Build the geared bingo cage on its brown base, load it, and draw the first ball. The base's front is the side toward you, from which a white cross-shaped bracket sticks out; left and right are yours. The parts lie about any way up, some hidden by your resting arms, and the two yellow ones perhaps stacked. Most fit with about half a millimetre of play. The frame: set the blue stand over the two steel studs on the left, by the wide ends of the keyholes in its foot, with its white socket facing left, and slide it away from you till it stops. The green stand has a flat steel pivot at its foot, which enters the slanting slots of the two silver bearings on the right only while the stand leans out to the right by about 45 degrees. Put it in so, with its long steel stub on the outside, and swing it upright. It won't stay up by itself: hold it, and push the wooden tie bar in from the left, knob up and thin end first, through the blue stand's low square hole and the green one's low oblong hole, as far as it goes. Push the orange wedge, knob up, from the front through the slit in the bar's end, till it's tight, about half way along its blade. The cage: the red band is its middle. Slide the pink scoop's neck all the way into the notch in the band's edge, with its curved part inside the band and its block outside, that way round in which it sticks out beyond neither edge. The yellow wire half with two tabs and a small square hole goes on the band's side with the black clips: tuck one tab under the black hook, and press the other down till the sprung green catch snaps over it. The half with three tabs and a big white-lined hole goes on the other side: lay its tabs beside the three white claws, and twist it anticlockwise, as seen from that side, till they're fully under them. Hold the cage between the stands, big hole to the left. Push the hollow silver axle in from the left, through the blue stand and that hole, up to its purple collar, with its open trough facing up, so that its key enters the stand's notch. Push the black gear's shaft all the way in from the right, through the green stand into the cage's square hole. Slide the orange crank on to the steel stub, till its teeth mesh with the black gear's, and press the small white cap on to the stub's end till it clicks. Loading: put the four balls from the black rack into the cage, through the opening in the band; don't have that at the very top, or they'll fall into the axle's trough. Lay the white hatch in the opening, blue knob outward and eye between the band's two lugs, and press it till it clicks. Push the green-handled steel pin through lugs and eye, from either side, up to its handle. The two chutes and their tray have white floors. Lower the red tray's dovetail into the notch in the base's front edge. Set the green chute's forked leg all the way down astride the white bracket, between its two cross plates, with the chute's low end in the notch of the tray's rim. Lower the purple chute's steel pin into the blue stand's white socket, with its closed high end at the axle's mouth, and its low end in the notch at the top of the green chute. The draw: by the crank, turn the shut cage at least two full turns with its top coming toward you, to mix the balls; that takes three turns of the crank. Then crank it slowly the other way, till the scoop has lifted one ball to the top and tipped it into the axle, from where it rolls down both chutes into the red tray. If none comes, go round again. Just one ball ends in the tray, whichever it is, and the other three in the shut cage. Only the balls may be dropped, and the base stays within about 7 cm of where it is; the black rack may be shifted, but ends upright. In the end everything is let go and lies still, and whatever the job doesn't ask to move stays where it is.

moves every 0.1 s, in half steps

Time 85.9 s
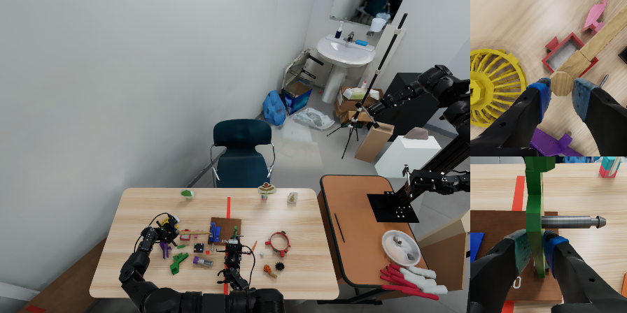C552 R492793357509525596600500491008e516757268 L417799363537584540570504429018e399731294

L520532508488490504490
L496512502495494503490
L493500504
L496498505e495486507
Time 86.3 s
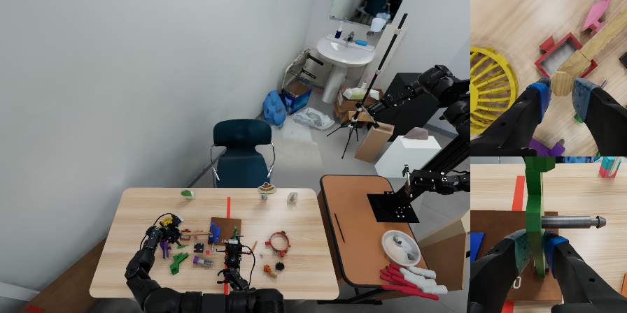C552 R492793357509525596600500491008e516757268 L419802363534586538572502431018e402733296

L495498503e495486507
L494498501
L492498502
L494498501
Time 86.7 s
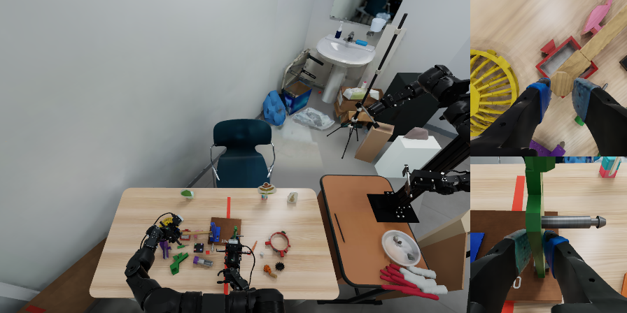C552 R492793357509525596600500491008e516757268 L419802364534586538572502431018e401732297

hold
hold
hold
hold
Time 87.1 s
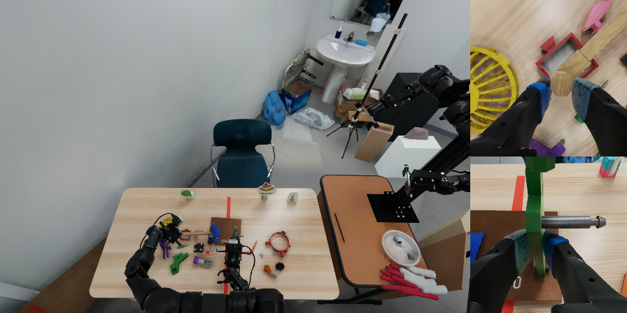C552 R492793357509525596600500491008e516757267 L418802363533586538572502431018e401731297

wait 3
L503500501
L504502503503502501490
hold
hold
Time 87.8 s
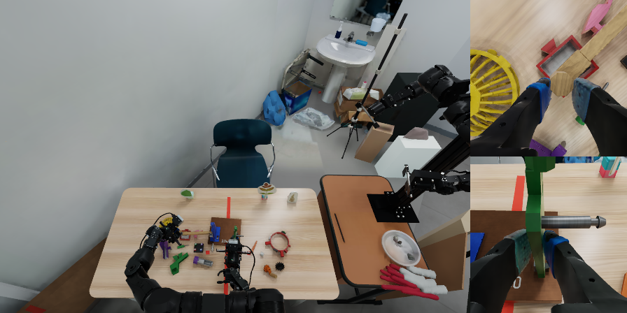C552 R492793357509525596600500491008e516757267 L419802364534586539572503431018e401731297

hold
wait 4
L501506497
L503512496498500501490
L502512495
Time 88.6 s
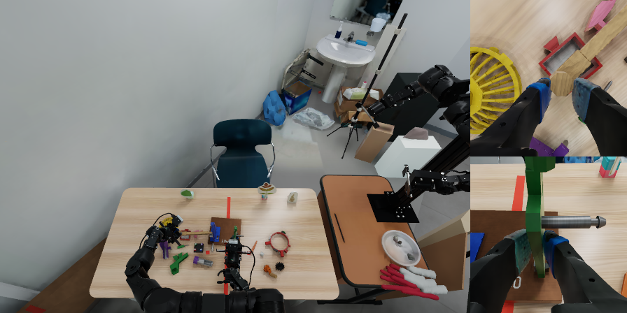C552 R492793357509525596600500491008e516757267 L418803364533586539572504431018e401731297

L507512496
L508508498
L506506499
L504504498
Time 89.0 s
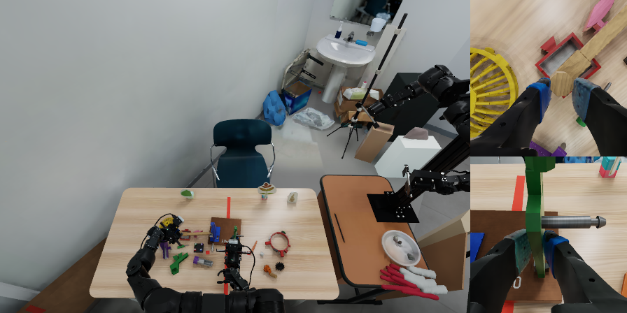C552 R492793357509525596600500491008e516757267 L419804363533586539572504431018e402732298

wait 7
L504496503
L506494503499500498490
L505494504
L505494504
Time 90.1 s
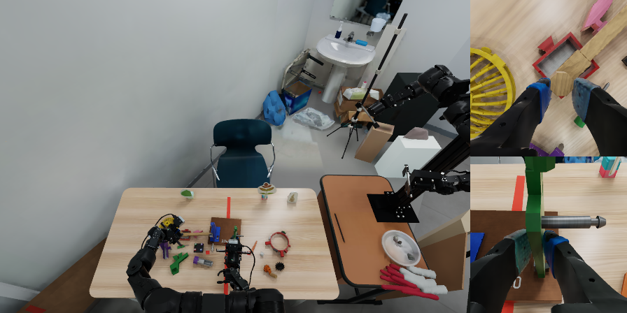C552 R492793357509525596600500491008e516757267 L419804363533587538572503431018e402732298

L502494504
L499496503
L500496504
L499496503
L501496502
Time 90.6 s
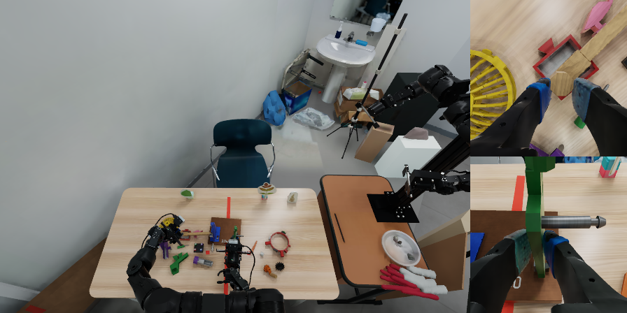C552 R492793357509525596600500491008e516757267 L419804364533586538572503431017e402732298

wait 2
L501498502502502499490
L504498503
L504500503
L503502501
L505502502
L508502503500502500490
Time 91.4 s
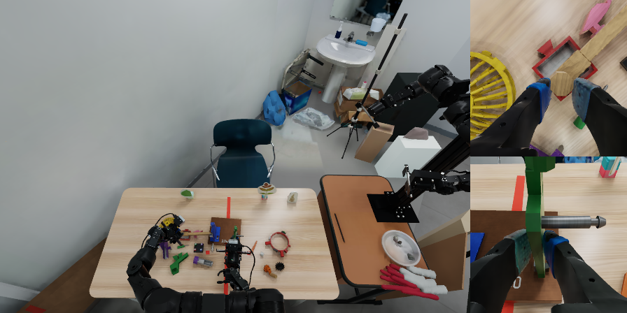C552 R492793357509525596600500491008e516757267 L420804364533586538572503430017e403732298

L514502504
L516502505500504500490
L519502506
L519500506
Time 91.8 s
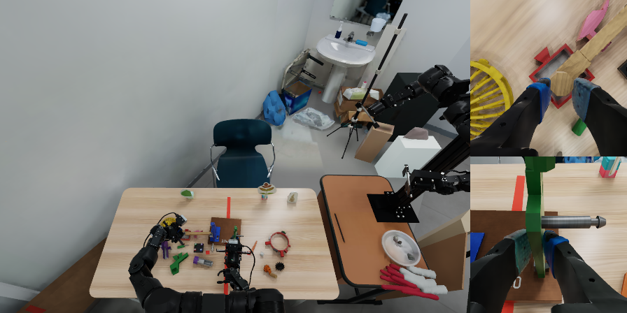C552 R492793357509525596600500491008e516757267 L422804365534587537571503429017e404732299

L518500504502504499490
L518500504
L515502503500504500490
L515502503
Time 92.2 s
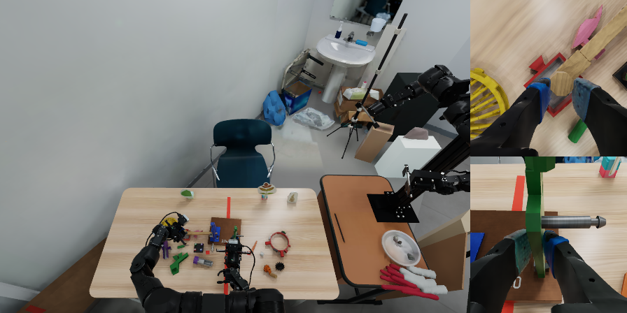C552 R492793357509525596600500491008e516757267 L425804365534586537569503428017e405733300

L518500504500504500490
L515500503
L513500502
L512502501
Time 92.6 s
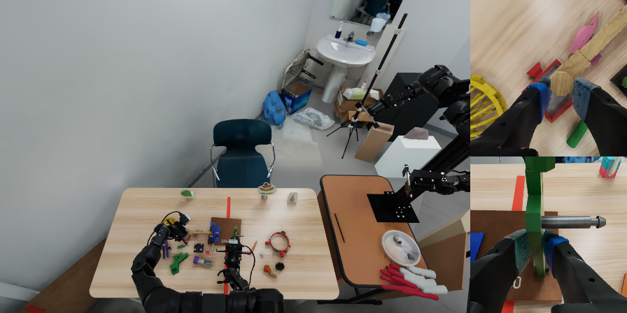C552 R492793357509525596600500491008e516757267 L426804366534587537569504427017e406733301

L510502502
L509502500
L507500501
hold
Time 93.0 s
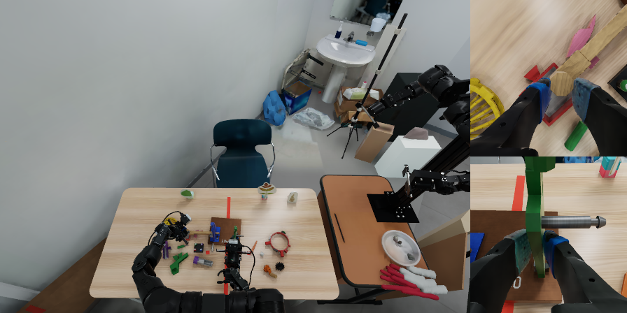C552 R492793357509525596600500491008e516757267 L427804366535587536568503427018e406733301

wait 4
L507500501500502500490
L513500502500504500490
L512500501
L513498502
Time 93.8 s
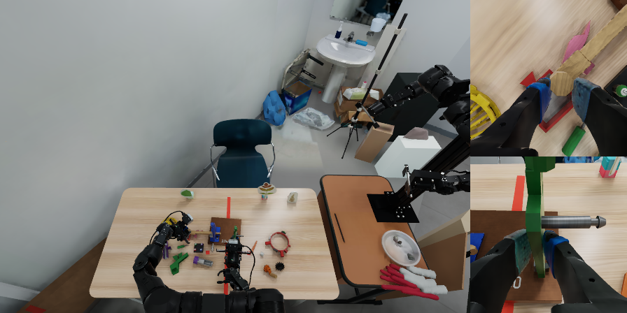C552 R492793357509525596600500491008e516757267 L429804366535587536567503426018e407733301

L512498501
L513498502502502499490
L510500502
L507500501
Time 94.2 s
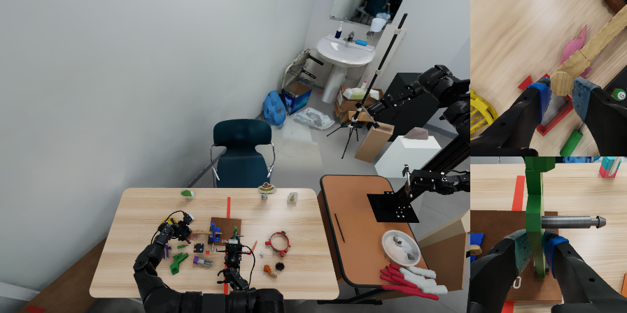C552 R492793357509525596600500491008e516757267 L431804366535587536567503426018e407733302

L507500501500502500490
L510500502
L510500502
L510500502500502500490
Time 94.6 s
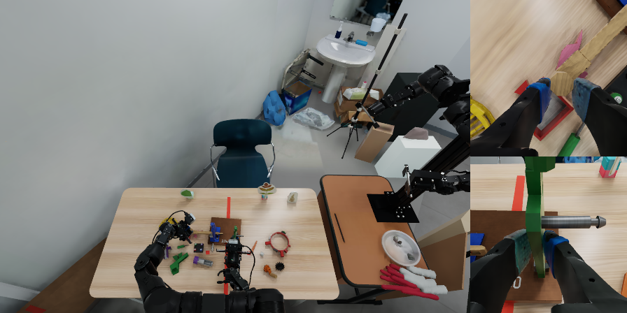C552 R492793357509525596600500491008e516757267 L432804366536587535566503425018e408733302

L508500503
L513500502500504500490
L514500501
L514498501502504499490
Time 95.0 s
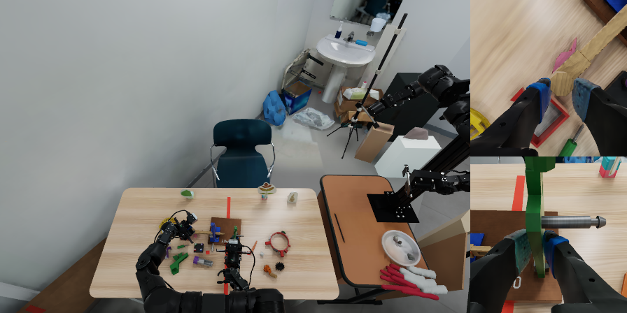C552 R492793357509525596600500491008e516757267 L435804367536587534565503424018e409734303

L514500501
L517500502500504500490
L514500501
L512500501
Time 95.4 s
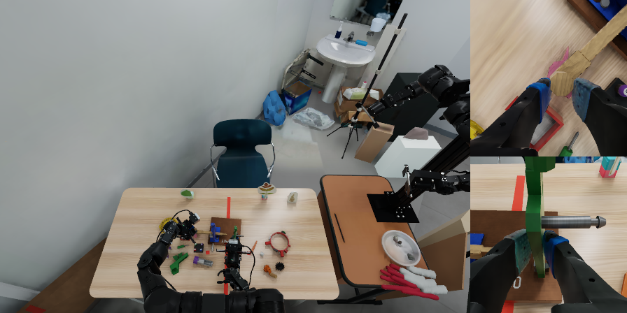C552 R492793357509525596600500491008e516757267 L438804367537587534563503422018e410734303

L512500498
L514500497501500497490
L519500497
L519502497
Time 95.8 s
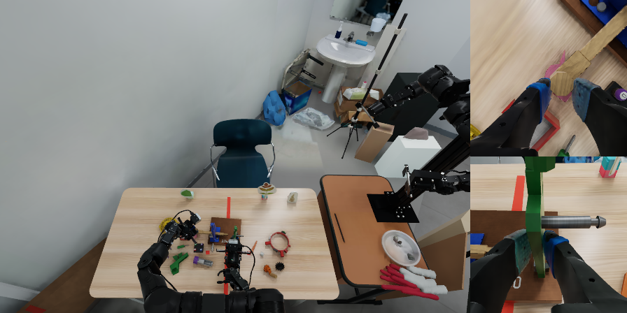C552 R492793357509525596600500491008e516757267 L439804367537586534563503422018e410734303

L517500498
L517500498
L517500498
L517500498
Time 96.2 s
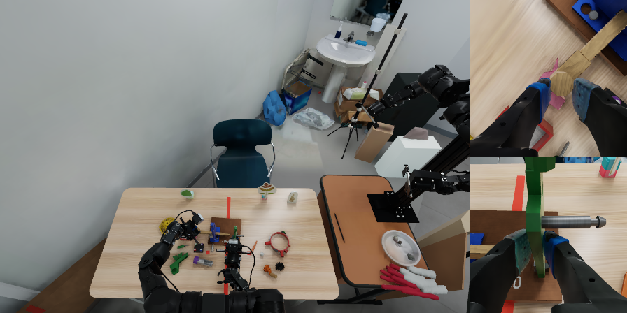C552 R492793357509525596600500491008e516757267 L442804367537586534563503422018e411735303

L517500498
L517500498
L516500496
L516500496
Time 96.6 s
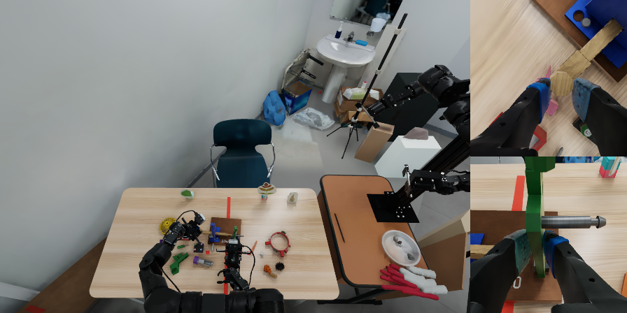C552 R492793357509525596600500491008e516757267 L445804366537586534563503422018e411735303

L517500498
L517500498
L511498499
L508498498
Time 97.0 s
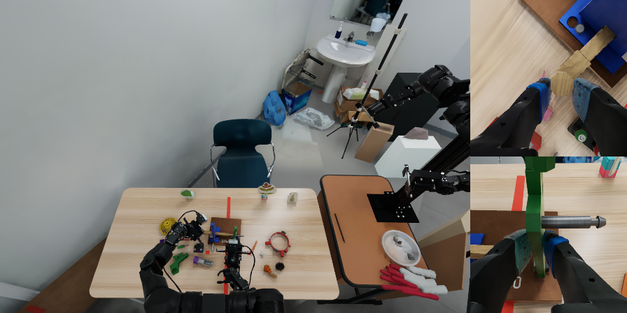C552 R492793357509525596600500491008e516757267 L447804366537586534563503422018e412735303

L506500499
L506500499
L506500499
L504500500
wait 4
L502500499502496499490
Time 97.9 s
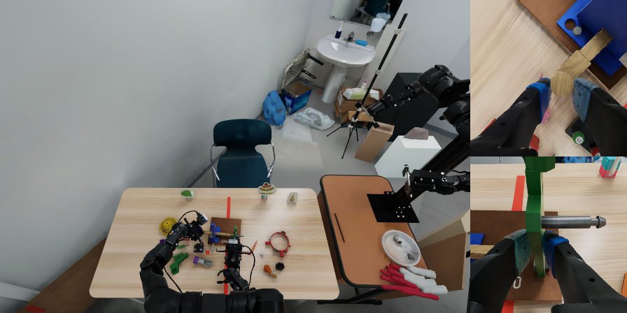C552 R492793357509525596600500491008e516757267 L448804366537586534563503423018e412736303

L503500496
L504500495
L508498498
L508498498
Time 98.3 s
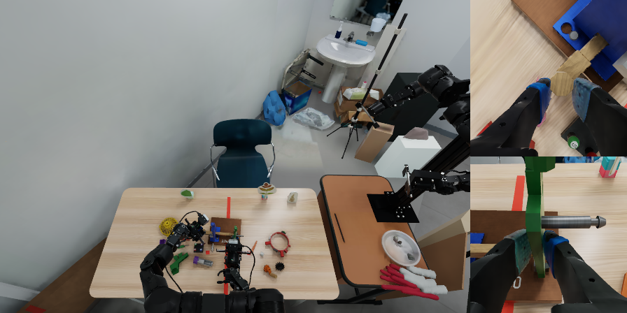C552 R492793357509525596600500491008e516757267 L449804366537586535564504424018e412736303

L506500499
L510500497
L514500497
L519500497
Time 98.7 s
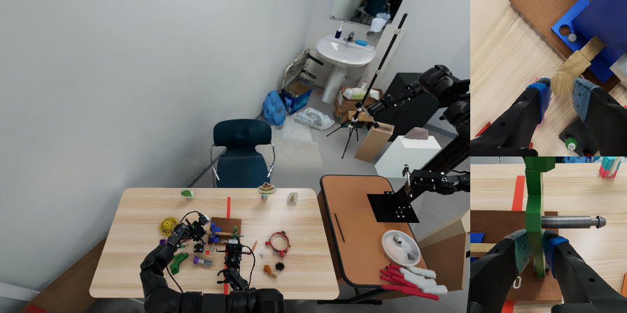C552 R492793357509525596600500491008e516757267 L450804366536586536565504424018e412736303

L520500496
L500500500500500500490
L500500500
hold
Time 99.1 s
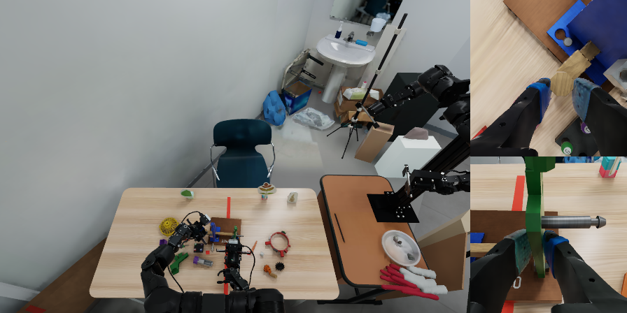C552 R492793357509525596600500491008e516757267 L451804365537586536565504424018e413737303

hold
L496500500
L496500500
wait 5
L501498502498502501490
L500502500
L499504498
L500502500
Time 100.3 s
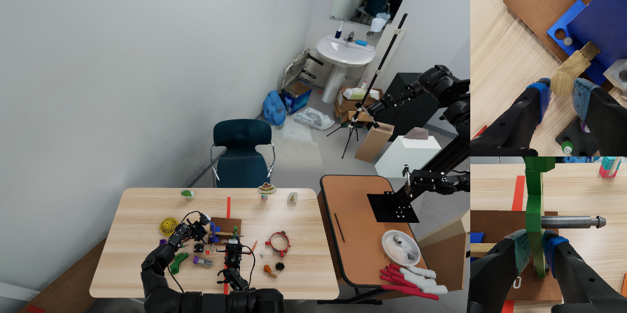C552 R492793357509525596600500491008e516757267 L451804366537586535565503424018e413737303

L502502504
L503498505
L505496504
L501496502
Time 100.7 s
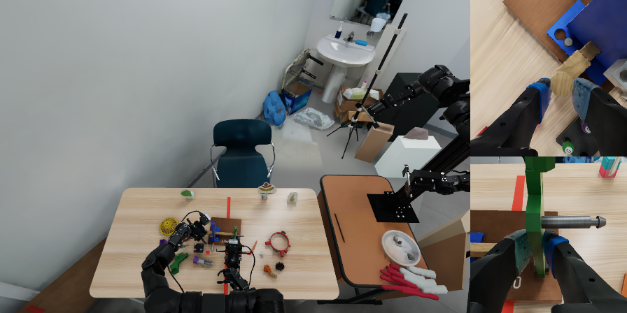C552 R492793357509525596600500491008e516757267 L451804366537586535564503424018e413736303

L496498500
L497498499
L503500496
L504502495
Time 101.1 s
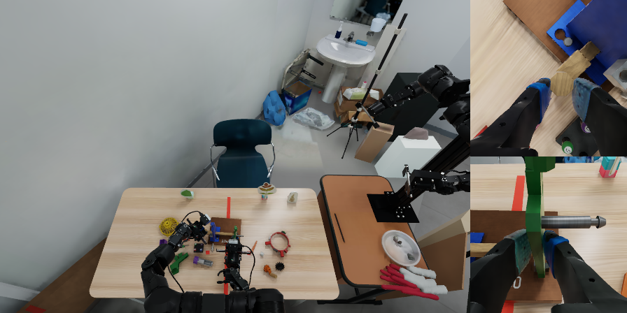C552 R492793357509525596600500491008e516757267 L451804366536586535565504424018e413736303

L506504494
L506502499
L506500503
L501500502
hold
